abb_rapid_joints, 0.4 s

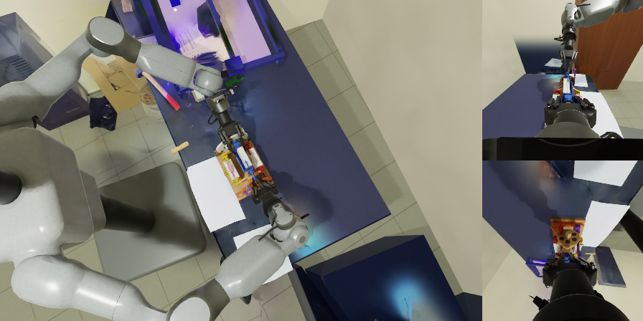R joints 21 49 -69 55 -134 -6 69, 593 -117 197, -3 71 -71, -99 -12 -8, 17. L joints -19 -54 80 -65 -67 -7 44, 578 5 174, 10 -87 -48, -99 -12 1, 40. Camera 461 -308 1344, 9 23 -97, 93 -36 0
T_ROB_R: MoveAbsJ [20.9,49.4,-68.6,54.9,-134.2,-5.9,68.9], vmax, fine, tool0;
T_ROB_R: g_MoveTo 16.6;
T_ROB_L: MoveAbsJ [-19.2,-54.4,79.8,-65.3,-67.0,-7.0,44.2], vmax, fine, tool0;
T_ROB_L: g_MoveTo 39.9;

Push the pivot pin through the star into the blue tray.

T_ROB_R: MoveAbsJ [22.4,51.0,-72.0,53.0,-131.1,-5.3,70.3], vmax, fine, tool0;
T_ROB_R: g_MoveTo 0.0;
T_ROB_L: MoveAbsJ [-19.2,-54.4,79.8,-65.4,-67.0,-6.9,44.2], vmax, fine, tool0;
T_ROB_L: g_MoveTo 0.0;
